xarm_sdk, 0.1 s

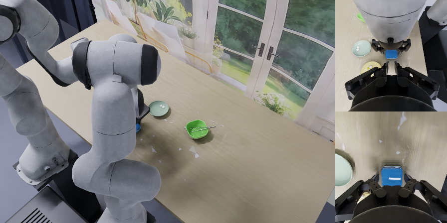R 320 56 15, 0 1 -100, -100 0 0, 78. L 319 137 105, 0 -49 -87, -100 -1 0, 20. Camera -221 -588 1122, 50 40 -77, 62 -78 0
right.set_servo_cartesian([320.2, 55.9, 14.6, 180.0, 0.3, -90.0])
right.set_gripper_position(780)
left.set_servo_cartesian([318.5, 137.2, 105.4, -179.8, -29.6, -89.8])
left.set_gripper_position(197)

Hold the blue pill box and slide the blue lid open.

right.set_servo_cartesian([318.1, 52.8, 17.6, 179.8, 3.6, -89.6])
right.set_gripper_position(782)
left.set_gripper_position(199)
